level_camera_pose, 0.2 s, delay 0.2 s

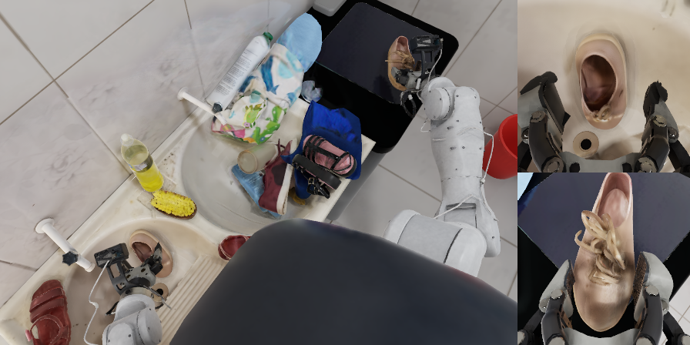R 438 803 704, -13 48 87, 99 4 12, 67. L -313 924 179, -21 57 79, 92 -16 36, 85. Camera 892, 0 91 41, 100 0 0
R610701426487548587599504512067 L422731295479557579592484536085

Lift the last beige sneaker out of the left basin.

R610702427487547587599504513026 L421732296479557579592484536086
